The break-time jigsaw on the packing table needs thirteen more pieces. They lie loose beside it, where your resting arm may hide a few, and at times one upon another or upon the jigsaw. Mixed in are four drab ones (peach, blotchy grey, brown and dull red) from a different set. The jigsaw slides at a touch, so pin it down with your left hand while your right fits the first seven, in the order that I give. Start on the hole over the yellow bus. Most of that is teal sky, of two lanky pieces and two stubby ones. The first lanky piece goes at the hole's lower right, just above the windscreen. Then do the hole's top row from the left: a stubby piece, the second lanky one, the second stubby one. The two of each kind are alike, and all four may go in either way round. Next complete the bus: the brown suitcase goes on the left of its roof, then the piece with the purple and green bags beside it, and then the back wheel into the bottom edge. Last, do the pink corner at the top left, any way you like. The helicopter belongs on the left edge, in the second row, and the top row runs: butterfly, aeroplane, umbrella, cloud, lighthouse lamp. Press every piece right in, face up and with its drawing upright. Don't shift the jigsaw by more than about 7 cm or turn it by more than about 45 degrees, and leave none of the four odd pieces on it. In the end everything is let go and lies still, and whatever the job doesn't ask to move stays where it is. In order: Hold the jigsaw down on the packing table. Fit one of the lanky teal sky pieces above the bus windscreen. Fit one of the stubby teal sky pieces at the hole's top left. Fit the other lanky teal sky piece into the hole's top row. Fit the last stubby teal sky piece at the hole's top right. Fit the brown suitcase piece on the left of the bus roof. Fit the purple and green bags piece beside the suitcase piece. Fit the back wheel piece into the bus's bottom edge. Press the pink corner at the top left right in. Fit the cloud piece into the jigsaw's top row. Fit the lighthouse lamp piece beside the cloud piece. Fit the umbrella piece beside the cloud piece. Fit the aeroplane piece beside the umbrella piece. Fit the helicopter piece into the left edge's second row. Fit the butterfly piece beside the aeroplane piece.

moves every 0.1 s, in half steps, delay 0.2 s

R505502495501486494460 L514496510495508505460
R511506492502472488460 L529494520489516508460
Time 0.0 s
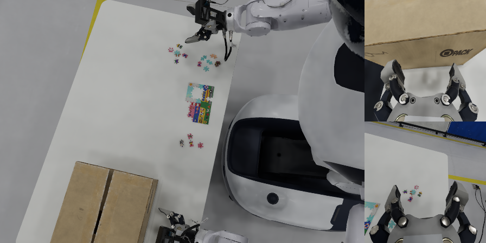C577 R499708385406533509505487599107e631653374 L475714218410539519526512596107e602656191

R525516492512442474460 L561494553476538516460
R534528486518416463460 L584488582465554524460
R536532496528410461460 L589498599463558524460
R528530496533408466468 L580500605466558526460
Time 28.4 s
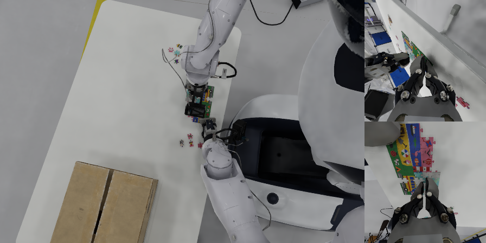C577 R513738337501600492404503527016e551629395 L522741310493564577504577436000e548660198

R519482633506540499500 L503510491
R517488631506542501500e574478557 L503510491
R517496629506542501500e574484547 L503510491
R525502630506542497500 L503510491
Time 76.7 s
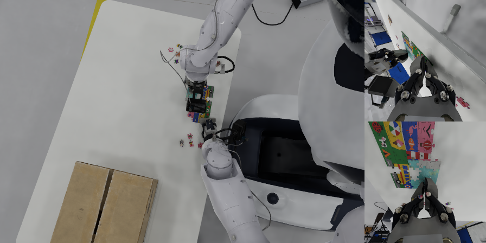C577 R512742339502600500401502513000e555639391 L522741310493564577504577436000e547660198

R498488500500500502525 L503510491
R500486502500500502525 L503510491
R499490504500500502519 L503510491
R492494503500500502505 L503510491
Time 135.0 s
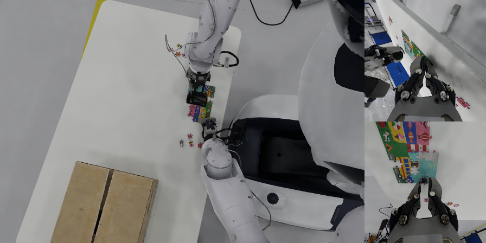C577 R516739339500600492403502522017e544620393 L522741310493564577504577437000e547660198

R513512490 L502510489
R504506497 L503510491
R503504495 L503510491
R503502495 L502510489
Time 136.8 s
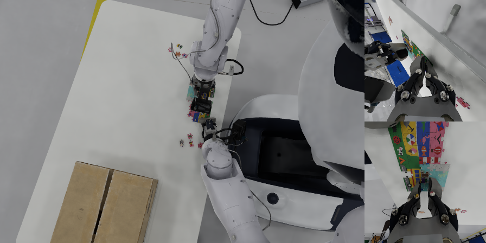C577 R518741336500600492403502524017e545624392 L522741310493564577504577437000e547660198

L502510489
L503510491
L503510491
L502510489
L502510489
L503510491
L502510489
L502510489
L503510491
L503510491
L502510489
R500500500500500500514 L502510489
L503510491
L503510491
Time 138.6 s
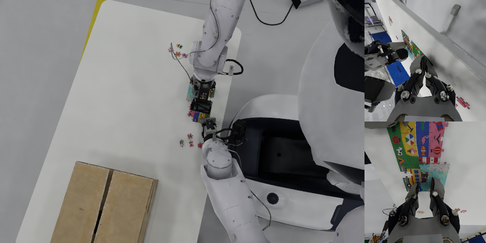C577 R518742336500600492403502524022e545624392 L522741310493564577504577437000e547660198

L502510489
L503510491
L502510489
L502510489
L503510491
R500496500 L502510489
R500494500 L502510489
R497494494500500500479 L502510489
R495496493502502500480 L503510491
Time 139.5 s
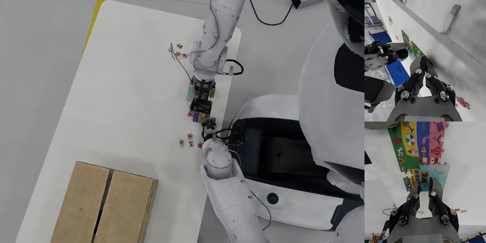C577 R518741336500600492403502524020e544624392 L522741310493564577504577437000e547660198

R495498493502500502490 L503510491
R495502497 L502510489
R500506500 L502510489
R500506502 L502510489
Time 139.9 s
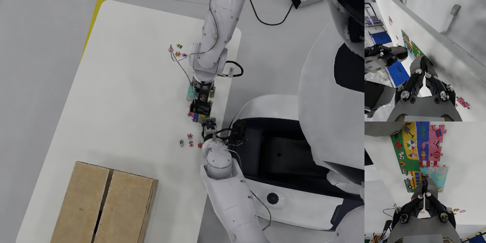C577 R517741335500600492403502524000e544624391 L522741310493564577504577437000e547660198

R500506502 L503510491
R505508503 L503510491
R509508505 L502510489
R507506505 L502510489
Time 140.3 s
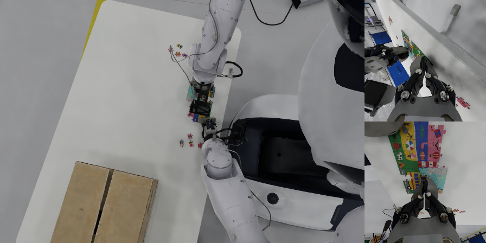C577 R517742335500600492403501524000e544625390 L522741310493564577504577437000e547660198

R507504503 L503510491
R507504503 L503510491
R507504503 L502510489
R507504503 L502510489
R507504505 L502510489
R507504505 L503510491
R507504503 L503510491
R507504503 L502510489
R507504503 L502510489
R507504503 L502510489
R507504503 L502510489
R507504503 L503510491
R504502501 L502510489
R500500500 L502510489
R498500498 L502510489
R497500496 L502510489
R500500498 L503510491
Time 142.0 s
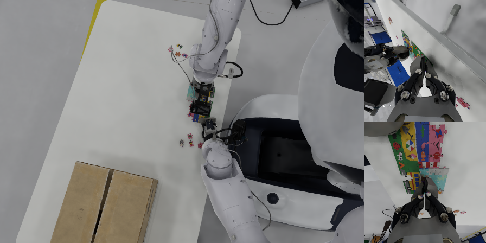C577 R517742335500600493403502524000e544625390 L522741310493564577504577437000e547660198

R504500499 L503510491
R504500501 L502510489
R505502503 L502510489
R503502506 L503510491
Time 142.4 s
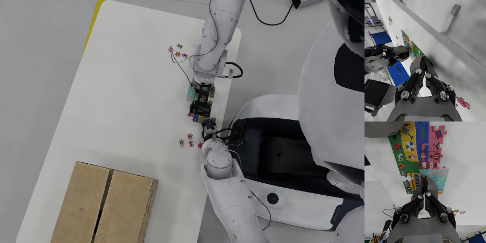C577 R517742334500600493403501524000e544625390 L522741310493564577504577437000e547660198

R501502508 L503510491
R499500506 L502510489
R497500507 L502510489
R496500503 L503510491
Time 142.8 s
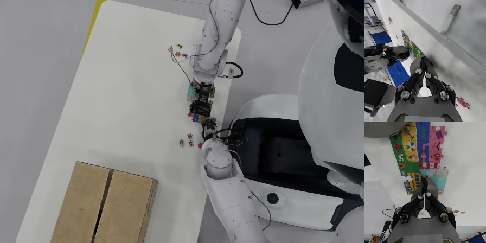C577 R517742334500600492403502524000e544625390 L522741310493564577504577437000e547660198

R494500501 L502510489
R496500503 L502510489
R501500504 L503510491
R505502505 L503510491
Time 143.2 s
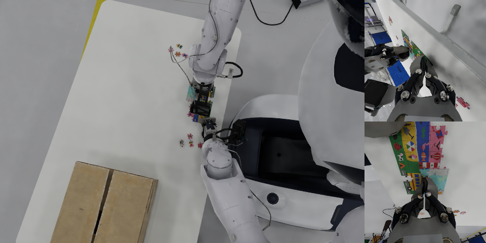C577 R517742334500600492403502524000e544625390 L522741310493564577504577437000e547660198

R507504507 L502510489
R507504507 L502510489
R507504507 L503510491
R507504507 L503510491
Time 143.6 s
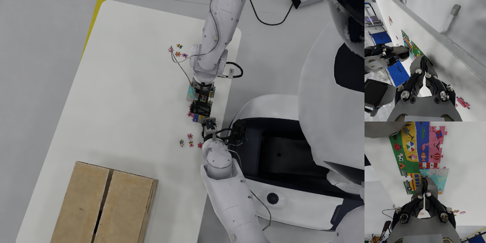C577 R517742334499600492403501524000e544625390 L522741310493564577504577437000e547660198

R507504507 L502510489
R505504505 L502510489
R505504505 L502510489
R505504505 L503510491
R505504505 L503510491
R505504505 L502510489
R505504505 L502510489
R505504505 L502510489
R505504505 L503510491
R505504505 L503510491
R500500502 L502510489
R498496498 L502510489
R496490501 L502510489
R496484499 L503510491
R486476516500486500519 L502510489
R477470534500472500519 L502510489
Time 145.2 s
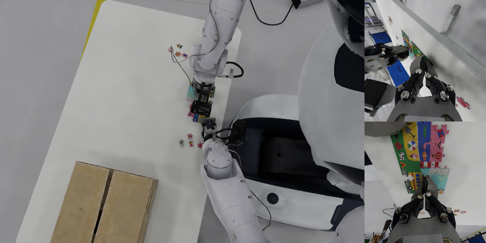C577 R518741335501600492402503521002e544623391 L522741310493564577504577437000e547660198

R455472576503450504515 L503510491
R446474606505430503500 L502510489
R437482627509426505500 L502510489
R435488626507426505500e504466515 L503510491
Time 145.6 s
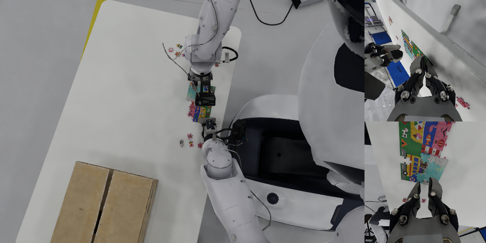C577 R512736350504600494403503478018e544616394 L522741310493564577504577437000e547660198

R439496625507428505500e497472507 L503510491
R441500627507426505500 L502510489
R449502609507436505500 L502510489
R456502590507448505500 L502510489
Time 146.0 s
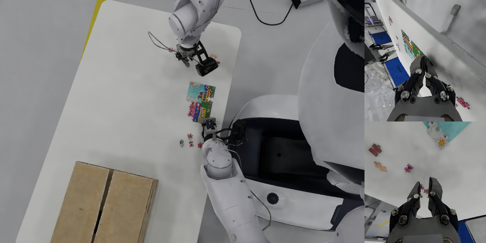C577 R502737372503600498425501434018e543611396 L522741310493564577504577437000e547660198

R471504557505464503500 L503510491
R477502536502478502500 L502510489
R486500512500490502500 L502510489
R493498505 L503510491
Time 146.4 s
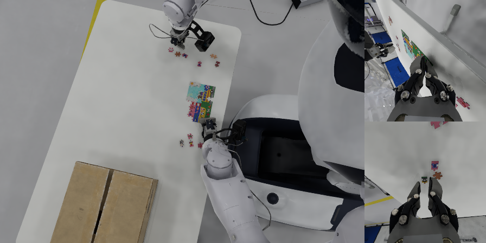C577 R496738385501600501447502415018e540609393 L522741310493564577504577437000e547660198

R496498499 L502510489
R496498499 L502510489
R496498499 L503510491
R496498499 L503510491
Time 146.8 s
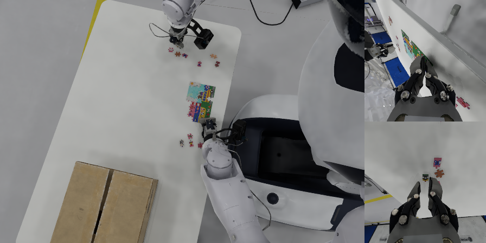C577 R495738386500600502448502415018e540610392 L522741310493564577504577437000e547660198

R496498499 L502510489
R496498499 L502510489
L503510491
L503510491
L502510489
L502510489
L503510491
L503510491
L502510489
R500510500 L502510489
R500520498 L503510491
R504524497 L503510491
R506520497 L502510489
R506514499 L502510489
R506510499 L502510489
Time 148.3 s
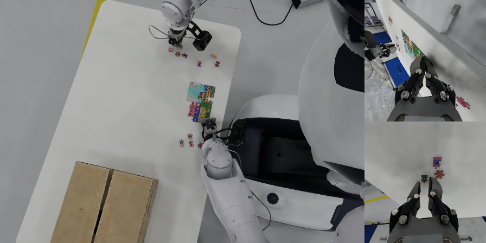C577 R495741386500600502448502415018e539612391 L522741310493564577504577437000e547660198

R506506499500500500490 L502510489
R504504497500500500490 L503510491
R506504497500500498493 L502510489
R506504499 L502510489
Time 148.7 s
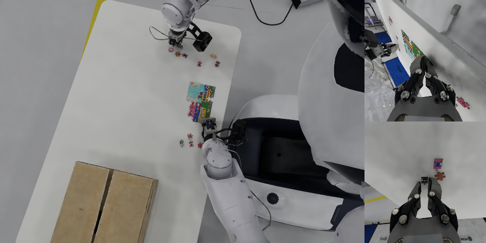C577 R495742385500600502448502415012e539613391 L522741310493564577504577437000e547660198

R506502499 L502510489
R506502499 L502510489
R504500499500500498506 L503510491
R502498500 L503510491
R502492500 L502510489
R498484500 L502510489
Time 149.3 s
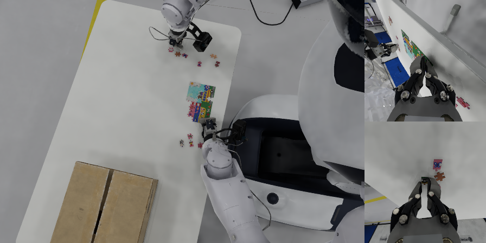C577 R496742385501600502448502415012e539612391 L522741310493564577504577437000e547660198

R496476503 L502510489
R495474507 L502510489
R497482507 L503510491
R497492507 L502510489
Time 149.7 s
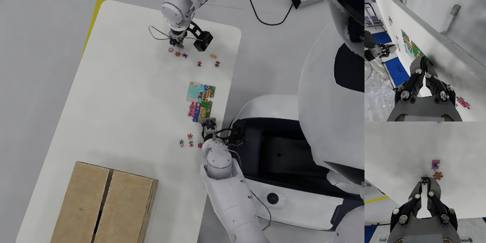C577 R496739385501600502448502415012e540610392 L522741310493564577504577437000e547660198

R499498504 L502510489
R499498504 L503510491
R497498505 L503510491
R497498505 L502510489
R499498504 L502510489
L503510491
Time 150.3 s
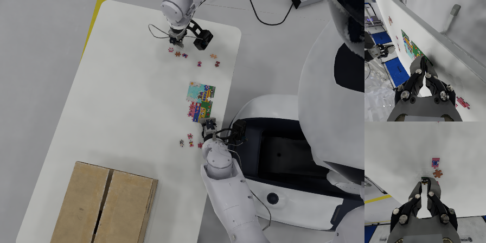C577 R496738385501600502448502415012e540609393 L522741310493564577504577437000e547660198

L503510491
L502510489
L502510489
L503510491
L503510491
R508496485500496500500 L502510489
R517492467500494500500 L502510489
R536492423498488500500 L503510491
R553492390498482500500 L502510489
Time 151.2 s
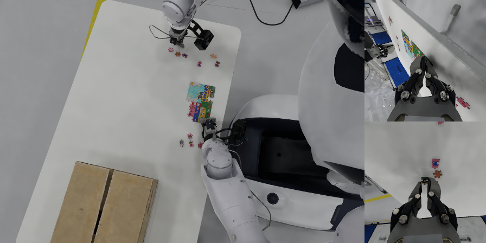C577 R498737381501600503450503413012e540608393 L522741310493564577504577437000e547660198

R562496371496478501500 L502510489
R562498369496478501500 L503510491
R564502368498478498500 L503510491
R566508368498478498500 L502510489
